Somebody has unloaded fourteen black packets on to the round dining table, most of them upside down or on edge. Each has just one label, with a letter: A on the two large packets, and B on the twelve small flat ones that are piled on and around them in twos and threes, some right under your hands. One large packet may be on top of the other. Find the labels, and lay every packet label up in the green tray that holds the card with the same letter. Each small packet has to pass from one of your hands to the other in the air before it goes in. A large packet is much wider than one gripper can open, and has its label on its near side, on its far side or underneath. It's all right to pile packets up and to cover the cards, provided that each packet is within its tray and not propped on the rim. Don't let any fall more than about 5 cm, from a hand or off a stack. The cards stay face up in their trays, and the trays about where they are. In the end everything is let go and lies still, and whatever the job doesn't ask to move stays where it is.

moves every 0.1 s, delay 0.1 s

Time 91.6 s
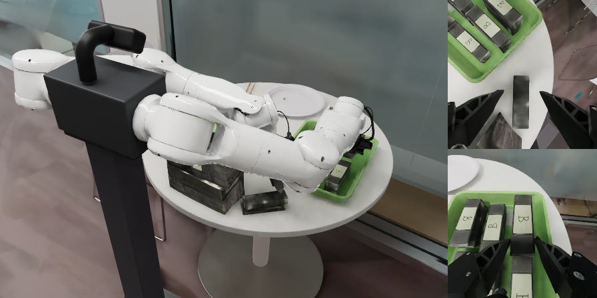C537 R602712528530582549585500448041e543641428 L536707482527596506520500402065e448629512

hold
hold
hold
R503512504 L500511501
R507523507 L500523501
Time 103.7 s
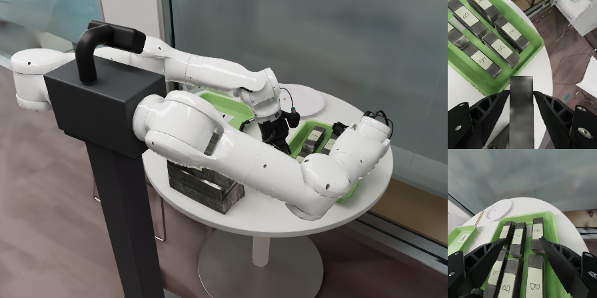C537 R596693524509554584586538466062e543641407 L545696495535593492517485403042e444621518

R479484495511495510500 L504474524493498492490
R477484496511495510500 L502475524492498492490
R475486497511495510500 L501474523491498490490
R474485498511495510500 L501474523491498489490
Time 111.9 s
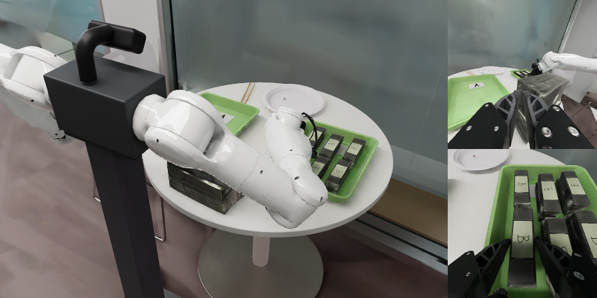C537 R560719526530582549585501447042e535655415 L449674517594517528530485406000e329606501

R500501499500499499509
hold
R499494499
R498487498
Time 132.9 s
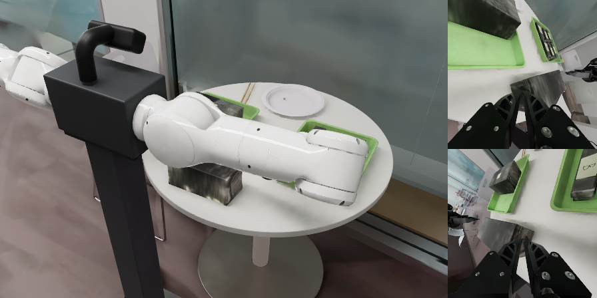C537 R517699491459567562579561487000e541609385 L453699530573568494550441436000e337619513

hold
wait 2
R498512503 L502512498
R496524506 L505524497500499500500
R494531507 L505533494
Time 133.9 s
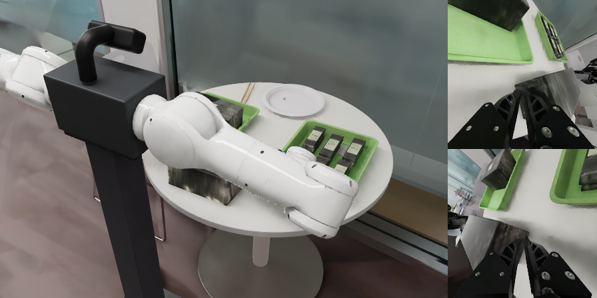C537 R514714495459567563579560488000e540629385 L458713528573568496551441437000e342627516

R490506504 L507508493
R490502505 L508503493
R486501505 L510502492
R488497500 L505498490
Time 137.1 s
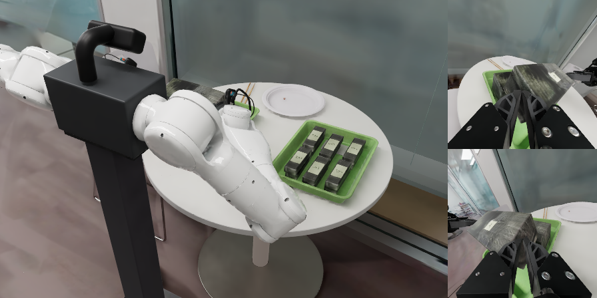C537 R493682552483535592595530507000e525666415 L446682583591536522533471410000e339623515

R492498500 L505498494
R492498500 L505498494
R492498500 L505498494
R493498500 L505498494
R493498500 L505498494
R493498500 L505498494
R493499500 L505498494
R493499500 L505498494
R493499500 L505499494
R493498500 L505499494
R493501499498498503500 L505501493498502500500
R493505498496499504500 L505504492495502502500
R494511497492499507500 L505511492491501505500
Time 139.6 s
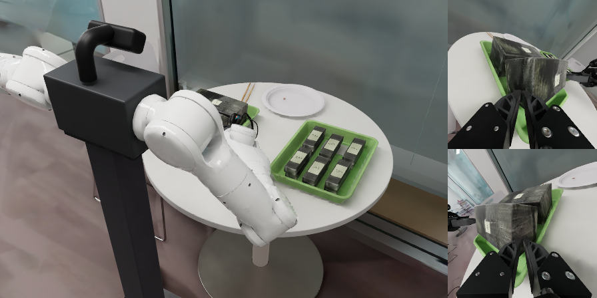C537 R493708550477547585591542501000e521669415 L446707582587548514536459416000e348634520

R504503494 L491506501
R509501491 L487503505
R513497491 L485501509
R511493494 L488496507
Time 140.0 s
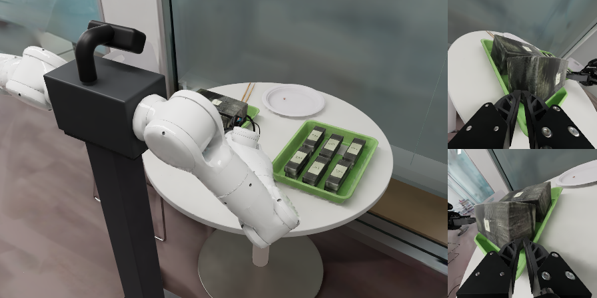C537 R495708548476547585590543502000e522669413 L443707582587547512534458416000e348634520

R507490497 L490493505
R506484496 L492485504
R508479494 L491478504
R505467490500500499524 L488467501501499500524
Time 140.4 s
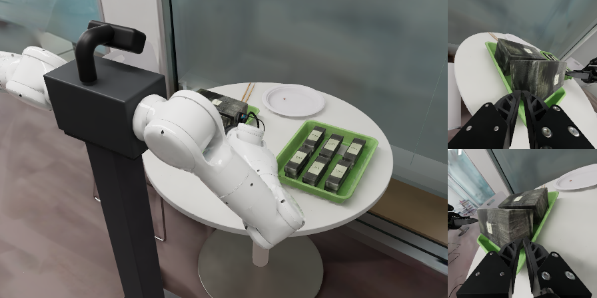C537 R498703546476546585590543502000e524667411 L440703584587548512535458416000e346631519

R501459486500500500524e501496486 L486459495501499500524
R498454485501500500540e499498486 L487457492501500500540
R498456485501501500527 L488458490500500500527
R499468489501501499538 L491470492500500501539
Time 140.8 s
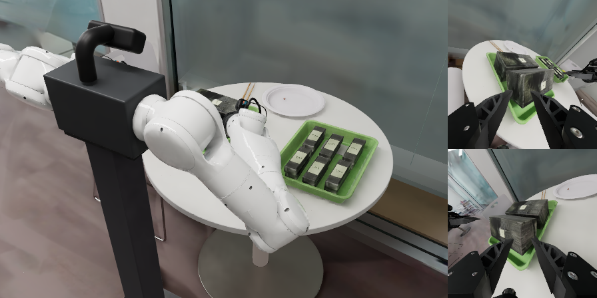C537 R497688540476547585590543502040e525665406 L435687581587548513535458416039e339621515

R499480493500500499526 L493481495501500501527
R500493496499500500513 L496492498500500500515
R502497499 L497498501
R502500499 L498501502
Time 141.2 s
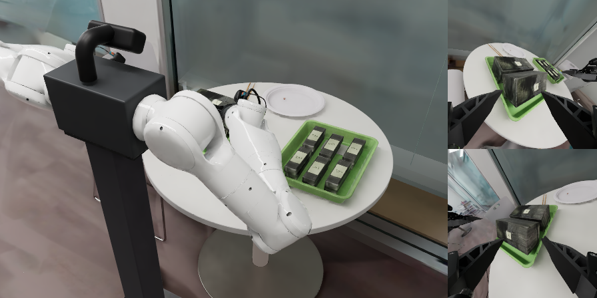C537 R497680538476547585590543502071e526664405 L433680579587548512535458416071e336616512

R502500499 L498501502
R502500500 L498501502
L498501501
L498500501
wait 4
R502504501502500498460 L500504502502500499460
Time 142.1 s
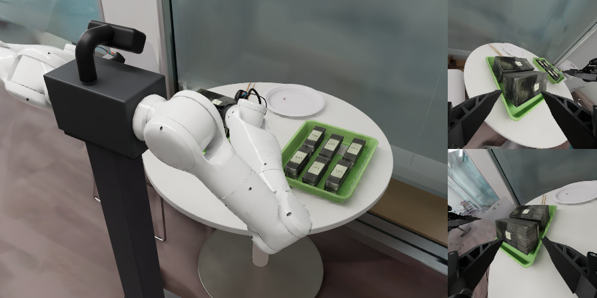C537 R497680538476547585590543502071e526664405 L433680580587548512535458416071e336616512

R503507502504500497460 L501508504503500498460
R504518505508500495460 L503519505505499497460
R505525508511500492462 L505525507508499495461
R504533508511500491474 L507530507509500495473
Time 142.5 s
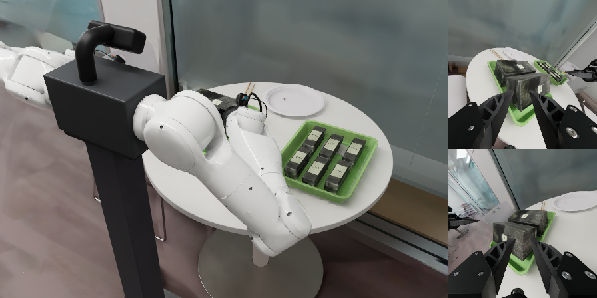C537 R499683541480539590593536506017e525664403 L434683582589542517534463413019e337619513

R502532509512500491492 L508531507509500495490
R500533511512500491500 L510531506509499494500
R499533513512500491500 L511532505509499494500
R497530512510500492500 L511529503508499495500
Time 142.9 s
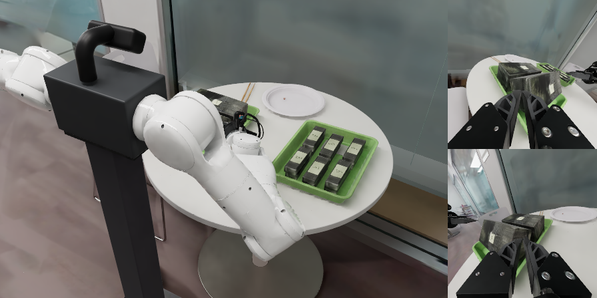C537 R501694545485523596597521510000e522667404 L439694586592531523532474409000e342629517

R497526512509500493500 L511526503507499496500
R497517509507499495500e485512511 L508519502505500497500
R498513505504499497500e489508507 L505513500503500498500
R496510505 L505511498
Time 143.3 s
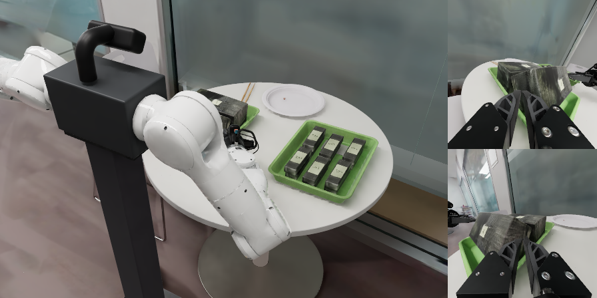C537 R500702550486512598598511513000e516672409 L443702587594523526531481407000e348637518

R492513505 L508514494
R489508506 L509511492
R491505506 L508507492
R489501507 L510503492
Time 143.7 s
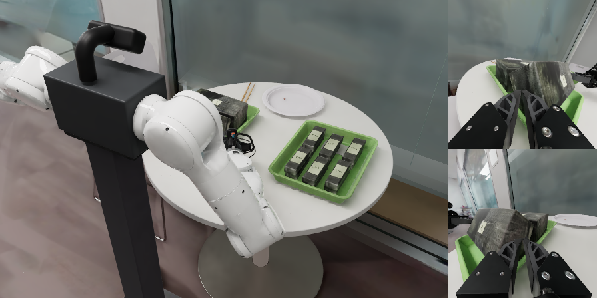C537 R498706552486511598599511513000e513674411 L445706586594522527531481407000e350640518

R488501507 L512502491
R492499504 L508500493
R494497501 L505498493
R494492500 L504492494
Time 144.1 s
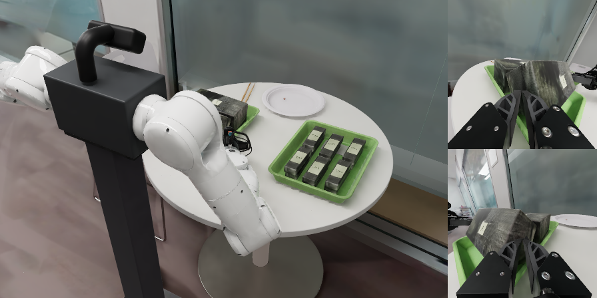C537 R496706554487511599599511512000e512675413 L448706585593523528532482407000e350640518

R494487500 L504488494
R494483500499499501500 L505484495498501501500
R494482501497499503500 L506483495497501501500
R494485501494498506500 L507485496493501503500
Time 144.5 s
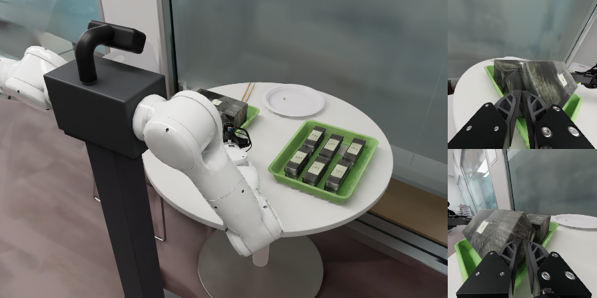C537 R496703554487514598599512511000e513674412 L447703584593526528533480408000e347636518

R494490501491498508500 L506491496489501506500
R494491502488498510500e499501504 L507492497487501508500
R494492503486498511500e497502508 L507494497485501509500
R494491503487498512500 L507493497485501509500
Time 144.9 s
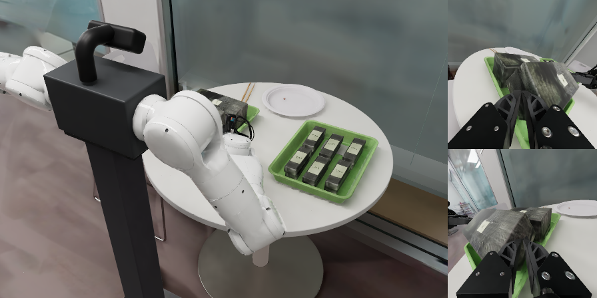C537 R495702554483530594596525509000e514674413 L447701584588541522537468413000e346632519

R494492504487498512500 L507493497485501509500
R494493504487498512500 L508494497485501509500
R495492504486498512500 L508494498484500509500
R495493504488498511500 L508494498486500508500
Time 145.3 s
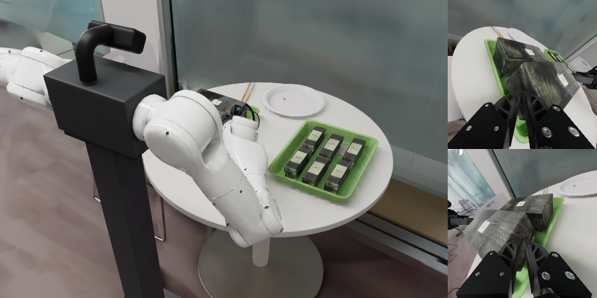C537 R495702554476548584591542502000e514674418 L446701584579560511544455422000e348630521

R495493504490499510500 L508494499488501507500
R495495503493499508500 L508496498492501504500e512506507
R495494503497499505500 L508495498495501501500e508505504
R494496502499499503500e509494504 L507497496497501500500
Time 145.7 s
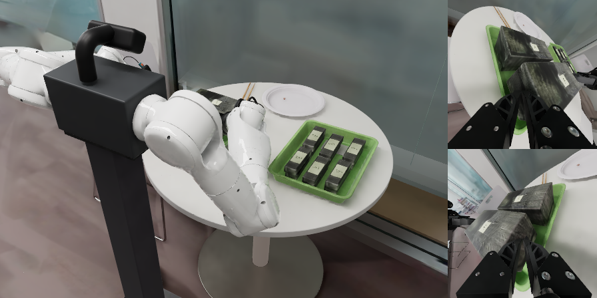C537 R495701554470556577585552495000e513674424 L447701584573569502550449430000e352630525

R494496502e509494502 L507497496
R494497501 L507497496
R493498501 L507497496
R493498501 L507497496
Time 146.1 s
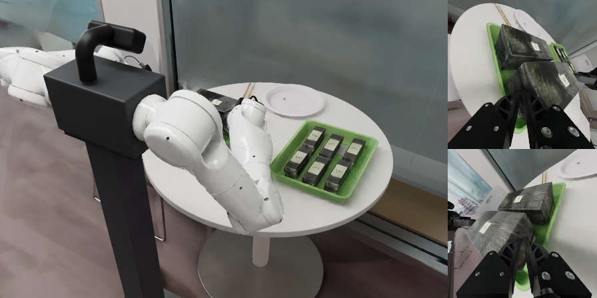C537 R495700554469557577585553495000e515673425 L447701585572569502551449431000e353631525

R494498500 L507497496
R494498500 L506497496
R494498500 L506497496
R494498500 L506498496
R494498501 L506498496
R494498501 L506497496
R494498500 L506497496
R494498500 L506497496
R496503501 L506502498
R499508501 L506507500
R500516500 L505514500
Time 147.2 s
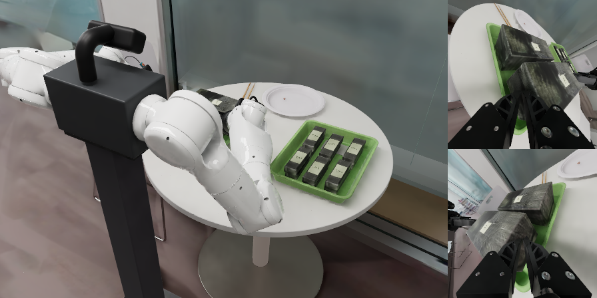C537 R495701555469556577584553495000e515673425 L447701585572569501550449430000e354631525

R501520500e511493499 L504520500
R500519500e511493499 L502520499
R499516499 L500517499
R499510500 L500511499
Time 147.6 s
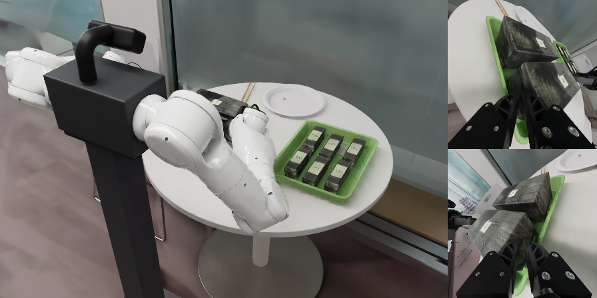C537 R496709555468556576584554496000e518671425 L448708586573568501549448430000e357634526

R500506500 L501507498
R504502497 L497504501
R507501495 L493502503
R511498493 L489500507
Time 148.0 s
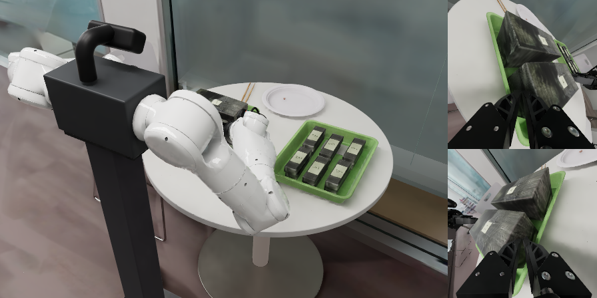C537 R496711554467556576584554497000e519671424 L448710586573568500549447430000e358635527

R514497492e512492492 L486499509
R512493494e512492494 L488496508
R507491497 L490493505
R505484497 L491486504
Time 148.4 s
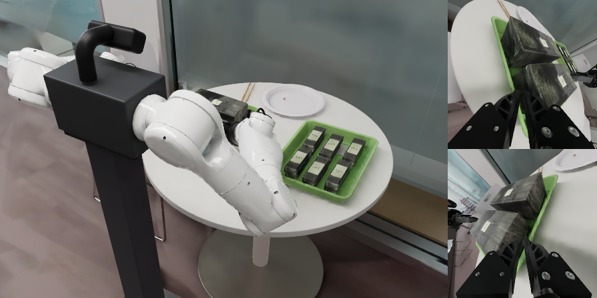C537 R500709551467556576584555496000e522669421 L444708588574568500548447430000e357634527

R509478495 L491480504
R507466491501500499524 L489467500501500500524
R503458487500500500524 L487458495501500500524
R499455485501501500540 L486456493501500500540
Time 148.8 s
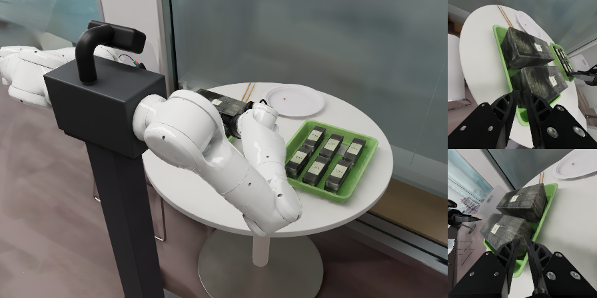C537 R501698548467556576584555497014e524667419 L440698588573568499549447430014e353629525

R498456485501501499527e517484488 L488458490501500500527
R498469489500500499538e520480492 L491470493501500500539
R500480494501500498526 L494481496501500500527
R500493497500500500513 L497493498500500501515
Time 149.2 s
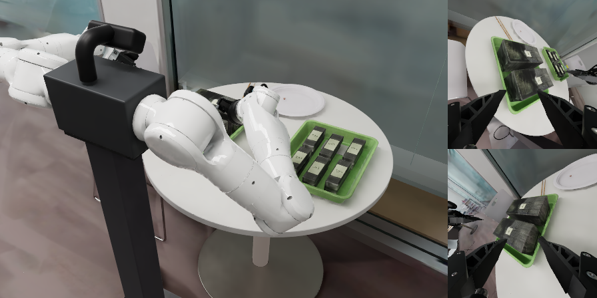C537 R500683543467555576584554497064e529662416 L436684585574568500548447430063e345622521

R501499499 L497497501
R503501499 L498500502
R503501499 L499501502
R503501500 L499501501
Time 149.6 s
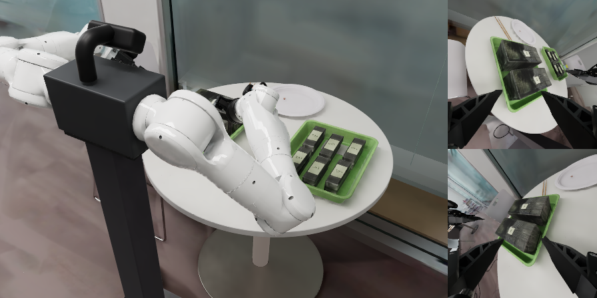C537 R500682543467555576584555497071e530662415 L436682584573568499548447430071e344622521

R502501500 L498501501
L498500501
hold
hold
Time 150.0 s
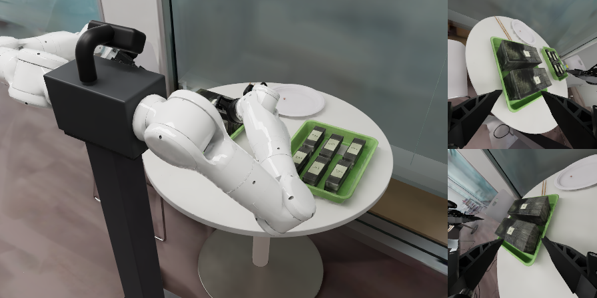C537 R500682543467555576584555497071e530662415 L436682584573568500548448430071e344622521

hold
hold
hold
hold
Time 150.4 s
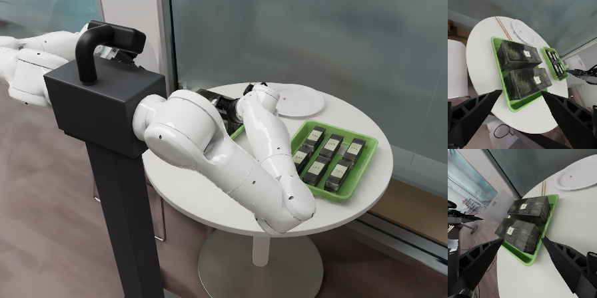C537 R500682543467555576584555496071e530662415 L436682584573568500549448430071e344622521

hold
hold
hold
hold
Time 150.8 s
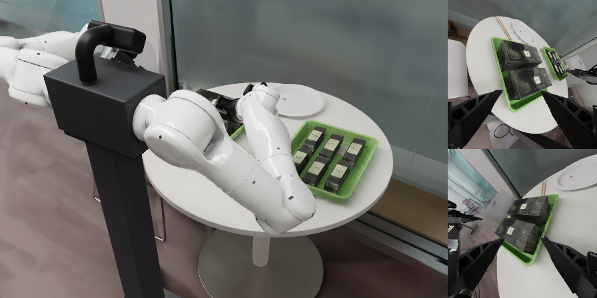C537 R500682543467555576584555496071e530662415 L436682584573568500549448430071e344622521

done
